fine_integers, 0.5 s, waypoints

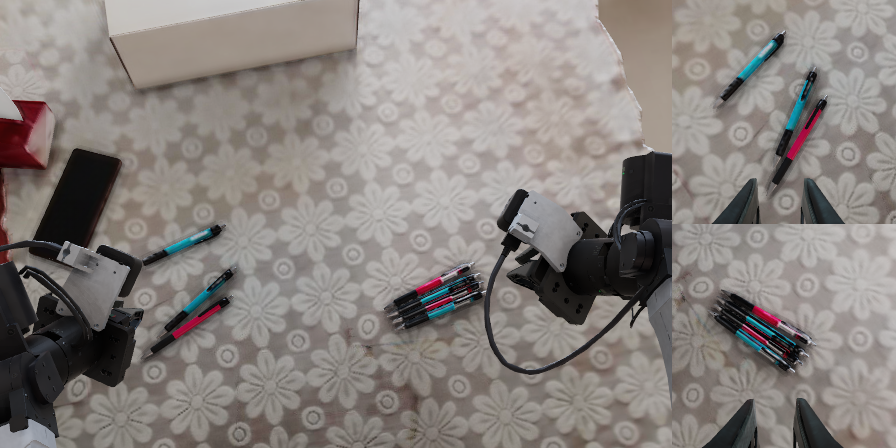R 275 -219 175, 27 43 -86, 78 -62 -6, 20. L 287 230 173, 46 -31 -83, -50 -86 5, 23. Camera 99 18 951, 32 -4 -95, -14 -99 0
27519,-21901,17465,-25139,-11934,-6418,2000,28710,22992,17264,27388,-7200,8087,2284

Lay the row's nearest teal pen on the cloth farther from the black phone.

27739,-17305,8833,-18370,-18516,-5814,1933,30089,19369,8384,23470,-11965,8982,2248
